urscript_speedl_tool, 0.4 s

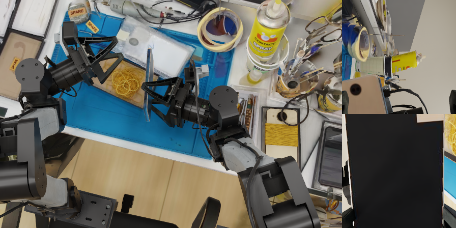R -47 927 243, -93 14 34, 6 97 -24, 75. L -124 882 334, 88 -1 47, 0 -100 -1, 98. Camera 1053, 0 98 21, 100 0 0

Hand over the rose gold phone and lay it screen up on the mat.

speedl(in_tool([-0.028, 0.026, -0.057, -0.67, 0.38, 0.06]), a=5) # right
rq_move(100) # right
speedl(in_tool([0.076, 0.002, -0.069, -0.01, 0.28, 0.01]), a=5) # left
rq_move(1) # left
